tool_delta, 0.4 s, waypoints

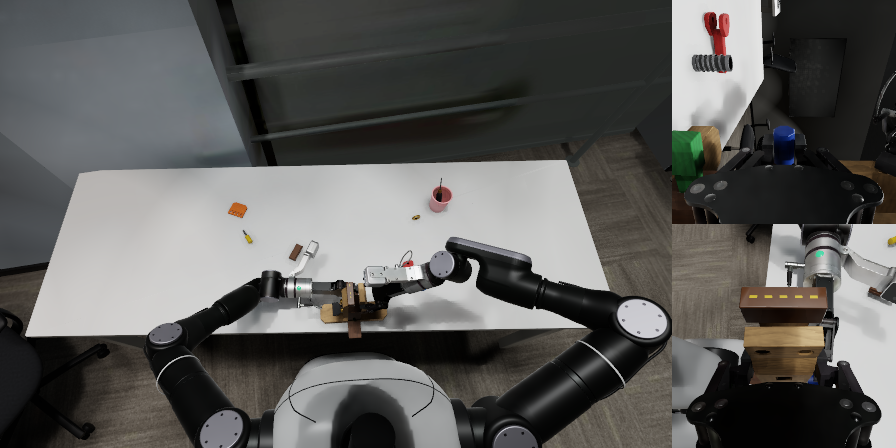R 53 960 250, -72 70 -6, -7 1 100, 48. L 42 1050 293, 100 1 -2, 1 -100 0, 16. Camera 1159, -2 90 43, 100 2 0

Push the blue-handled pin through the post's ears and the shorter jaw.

R500500500500500500457 L486499501500500500484
